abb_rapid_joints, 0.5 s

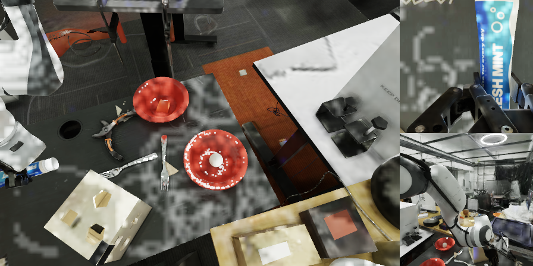R joints -21 66 4 -80 -45 153 -94, 685 -238 82, 12 -31 -94, -94 -35 -1, 37. Camera 834 207 624, -45 0 -89, -2 100 0
MoveAbsJ [-21.3,66.1,4.0,-80.4,-44.5,152.9,-93.6], vmax, fine, tool0;
g_MoveTo 37.0;

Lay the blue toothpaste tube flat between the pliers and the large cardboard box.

MoveAbsJ [-24.3,83.4,8.1,-55.6,-39.9,146.1,-106.9], vmax, fine, tool0;
g_MoveTo 0.0;
